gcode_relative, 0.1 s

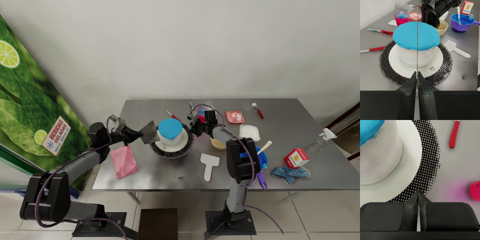R 470 -141 117, 49 69 -53, 84 -54 6, 0. L 359 140 236, 42 -90 -4, -91 -42 2, 2. Camera -115 -69 869, 67 0 -74, -1 -100 0

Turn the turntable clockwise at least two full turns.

T1 G91 G1 X-14.3 Y0.3 Z0.0 A-0.3 B-0.3 C-2.7 S0.0
T2 G91 G1 X0.0 Y0.0 Z0.0 A0.0 B0.0 C0.0 S0.0
